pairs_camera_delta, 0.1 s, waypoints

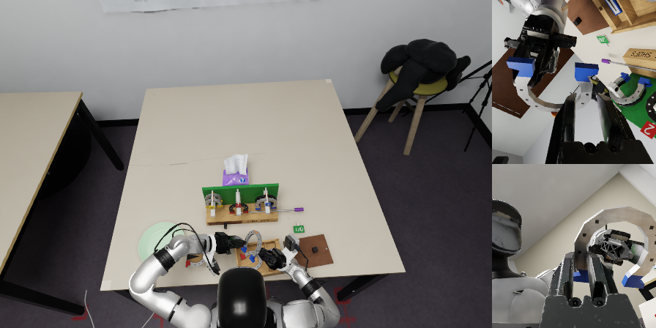R 42 286 918, -71 -45 -54, -42 -34 84, 12. L -15 262 965, 86 7 51, -50 -13 86, 22. Camera 1150, -1 -57 -82

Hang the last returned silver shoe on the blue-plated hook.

R: position x=+0 y=+0 z=+0 rotation rx=-0.1 ry=-0.2 rz=+0.2 grip=-12 | L: position x=-20 y=-1 z=-11 rotation rx=-0.1 ry=-0.5 rz=-0.1 grip=+1
